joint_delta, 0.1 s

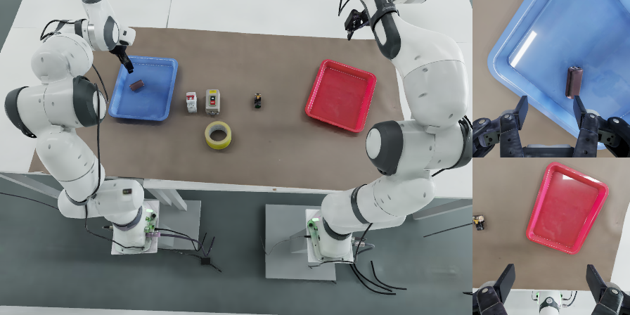R joints 0 0 -1 -86 -1 85 -1, 547 -411 386, -3 -1 -100, 2 -100 1, 88. L joints 5 15 -3 -108 1 124 56, 611 489 102, 0 3 -100, -78 -63 -1, 62. Camera -183 -6 1142, 35 0 -94, 4 -100 2

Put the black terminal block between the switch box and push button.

R500500500500500500500499 L513517496511481506535499
